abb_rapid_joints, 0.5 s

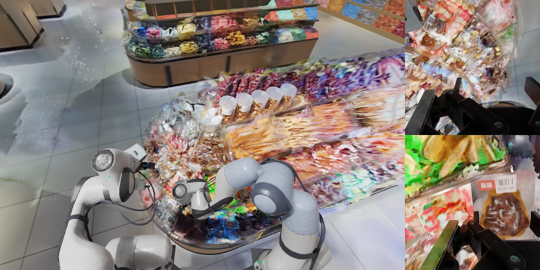R joints 21 29 37 -125 -55 143 37, 317 156 94, 24 -5 -97, -86 45 -23, 68. L joints 5 -62 8 -160 2 125 7, 344 367 443, 45 -1 -89, -3 100 -3, 88. Camera -94 57 1214, 65 2 -76, 4 -100 0
T_ROB_R: MoveAbsJ [21.3,29.3,36.5,-125.2,-55.1,143.4,37.2], vmax, fine, tool0;
T_ROB_R: g_MoveTo 67.9;
T_ROB_L: MoveAbsJ [4.8,-62.3,7.5,-160.0,1.9,125.2,7.3], vmax, fine, tool0;
T_ROB_L: g_MoveTo 88.0;

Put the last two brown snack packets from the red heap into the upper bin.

T_ROB_R: MoveAbsJ [21.4,29.7,36.6,-124.9,-54.8,142.6,36.9], vmax, fine, tool0;
T_ROB_R: g_MoveTo 73.3;
